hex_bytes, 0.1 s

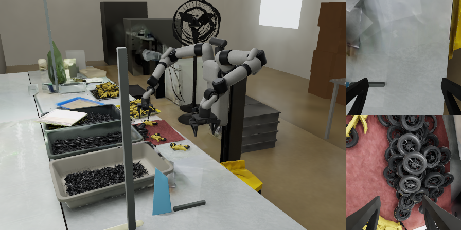R -194 720 1923, -10 98 -15, -99 -11 -9, 51. L 151 586 1346, 0 100 2, 94 -1 33, 89. Camera 829, 0 34 94, 100 0 0

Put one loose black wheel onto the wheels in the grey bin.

7E58118007F87FC80A69A80080080080080080001E
